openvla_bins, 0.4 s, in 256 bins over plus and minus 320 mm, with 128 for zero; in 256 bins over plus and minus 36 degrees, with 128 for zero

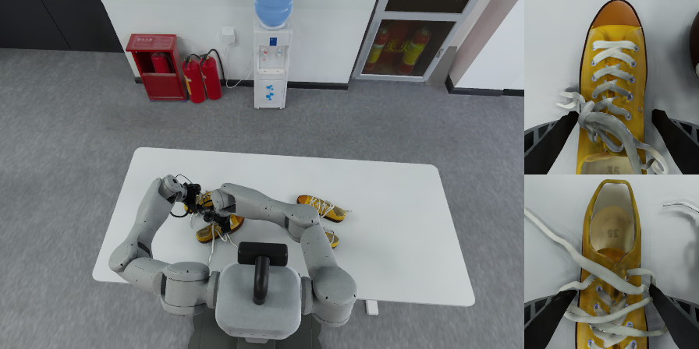R -199 238 1346, -23 60 77, -46 -76 45, 82. L -284 125 1414, 40 27 88, 41 80 -43, 82. Camera 1321, 2 -52 -86

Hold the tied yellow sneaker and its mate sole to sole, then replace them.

127 130 130 128 128 128 255 129 130 131 126 128 129 255
